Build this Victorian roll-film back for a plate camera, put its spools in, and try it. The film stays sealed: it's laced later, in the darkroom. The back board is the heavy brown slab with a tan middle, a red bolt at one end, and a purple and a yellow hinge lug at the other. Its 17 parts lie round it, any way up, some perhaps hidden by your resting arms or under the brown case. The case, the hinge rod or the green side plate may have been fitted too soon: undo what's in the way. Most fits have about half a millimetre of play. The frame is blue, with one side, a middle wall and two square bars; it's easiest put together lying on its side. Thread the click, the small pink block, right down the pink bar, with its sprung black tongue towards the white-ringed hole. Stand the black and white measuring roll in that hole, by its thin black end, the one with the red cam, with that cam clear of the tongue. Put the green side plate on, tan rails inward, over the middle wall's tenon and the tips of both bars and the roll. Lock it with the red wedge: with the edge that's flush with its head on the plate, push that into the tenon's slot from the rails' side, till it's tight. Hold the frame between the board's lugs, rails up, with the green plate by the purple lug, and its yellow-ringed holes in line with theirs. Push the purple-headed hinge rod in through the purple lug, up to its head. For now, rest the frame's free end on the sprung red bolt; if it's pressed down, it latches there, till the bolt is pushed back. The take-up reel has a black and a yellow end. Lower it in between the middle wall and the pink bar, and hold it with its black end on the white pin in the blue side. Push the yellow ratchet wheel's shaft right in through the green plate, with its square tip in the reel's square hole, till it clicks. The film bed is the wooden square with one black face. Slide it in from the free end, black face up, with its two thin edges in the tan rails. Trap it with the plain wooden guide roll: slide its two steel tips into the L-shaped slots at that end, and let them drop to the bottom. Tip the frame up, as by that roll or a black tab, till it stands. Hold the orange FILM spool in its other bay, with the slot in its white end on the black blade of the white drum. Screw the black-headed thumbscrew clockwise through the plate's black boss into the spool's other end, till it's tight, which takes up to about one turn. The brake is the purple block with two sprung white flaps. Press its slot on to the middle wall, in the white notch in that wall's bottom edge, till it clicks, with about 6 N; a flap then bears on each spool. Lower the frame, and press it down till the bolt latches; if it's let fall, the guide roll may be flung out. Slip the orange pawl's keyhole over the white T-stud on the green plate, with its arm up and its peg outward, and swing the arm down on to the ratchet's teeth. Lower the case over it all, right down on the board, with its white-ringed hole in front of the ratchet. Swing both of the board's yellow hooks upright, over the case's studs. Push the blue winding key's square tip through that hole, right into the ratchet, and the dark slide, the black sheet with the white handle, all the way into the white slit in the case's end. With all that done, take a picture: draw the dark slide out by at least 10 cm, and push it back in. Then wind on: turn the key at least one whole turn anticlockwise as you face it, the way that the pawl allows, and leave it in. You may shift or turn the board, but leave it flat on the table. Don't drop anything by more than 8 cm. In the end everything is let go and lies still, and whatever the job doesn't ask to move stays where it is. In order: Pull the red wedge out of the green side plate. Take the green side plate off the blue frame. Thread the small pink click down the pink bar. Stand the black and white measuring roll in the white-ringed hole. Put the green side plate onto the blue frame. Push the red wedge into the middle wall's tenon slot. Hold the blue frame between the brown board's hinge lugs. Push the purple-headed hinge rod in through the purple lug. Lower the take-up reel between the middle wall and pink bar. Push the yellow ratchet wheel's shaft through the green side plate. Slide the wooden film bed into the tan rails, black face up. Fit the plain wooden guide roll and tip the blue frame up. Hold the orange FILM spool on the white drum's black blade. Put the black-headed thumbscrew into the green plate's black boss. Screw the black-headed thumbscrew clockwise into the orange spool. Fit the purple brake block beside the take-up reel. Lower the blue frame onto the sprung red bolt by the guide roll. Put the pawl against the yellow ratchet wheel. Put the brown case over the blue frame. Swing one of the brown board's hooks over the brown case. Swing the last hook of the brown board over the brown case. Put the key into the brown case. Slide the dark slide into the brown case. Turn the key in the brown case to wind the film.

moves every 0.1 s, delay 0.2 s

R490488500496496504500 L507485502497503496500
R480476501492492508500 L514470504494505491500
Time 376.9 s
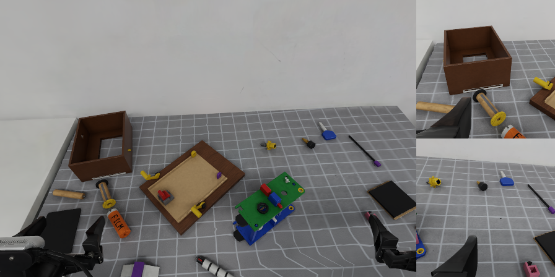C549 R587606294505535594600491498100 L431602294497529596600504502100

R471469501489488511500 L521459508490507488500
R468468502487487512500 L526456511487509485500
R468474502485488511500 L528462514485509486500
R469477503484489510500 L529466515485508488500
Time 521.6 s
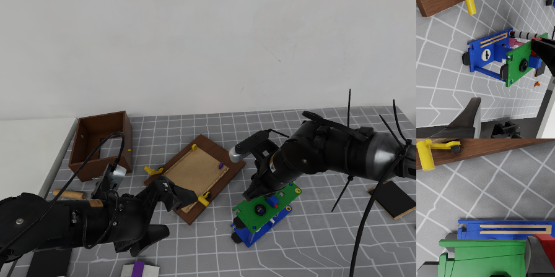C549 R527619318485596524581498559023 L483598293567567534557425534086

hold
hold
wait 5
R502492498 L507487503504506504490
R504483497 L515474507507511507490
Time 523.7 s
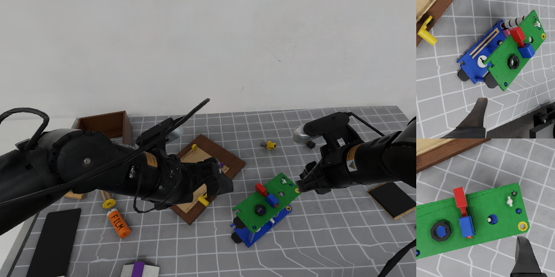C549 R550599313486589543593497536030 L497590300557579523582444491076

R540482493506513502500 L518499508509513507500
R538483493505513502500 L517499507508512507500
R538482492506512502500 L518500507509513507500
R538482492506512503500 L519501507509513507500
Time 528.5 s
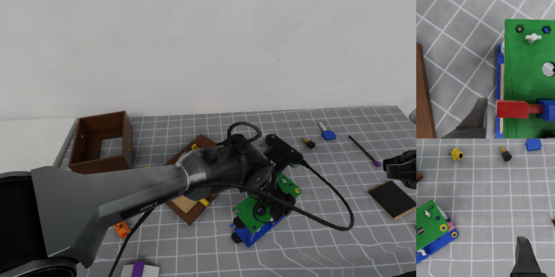C549 R579584307497579562600501504030 L528618315533591527561502420076

L498504502
L498504502
L499503501
L499502501
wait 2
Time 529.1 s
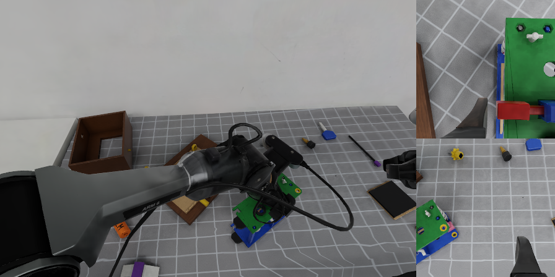C549 R579584307497579562600501504030 L528619315532591527560502420076

L499500501500499500460
L499500500500499500460
L500500500500500500460
L499500501500500500460
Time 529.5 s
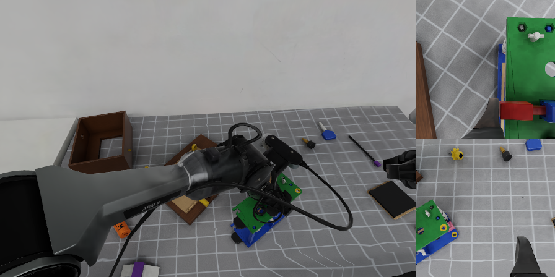C549 R579584307497579562600501504030 L528619315532591527560502420055

L499500501500500500460
L499500501500499500460
hold
hold
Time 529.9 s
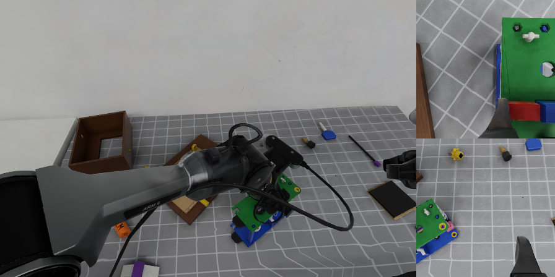C549 R579584307497579562600501504030 L528619315532591526560502420048

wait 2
L499500500500500500515
L499500500500500500515
L499500501500500500512
hold
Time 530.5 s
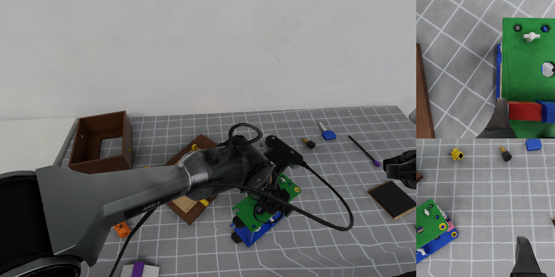C549 R579584307497579562600501504030 L528619315532591527561502421056

L501500497
L501500498
L501500498
L501501498
L501501498
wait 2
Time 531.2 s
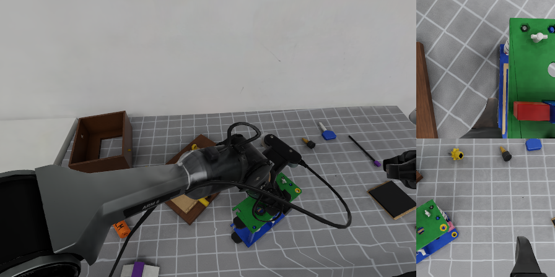C549 R579584307497579562600501504030 L528619315532591527561502421062

hold
L497492497
L494484494
L481477493501496500500
L470475493501493499500
L472481495501493500500
R490504505498497499500 L468486496501492500500
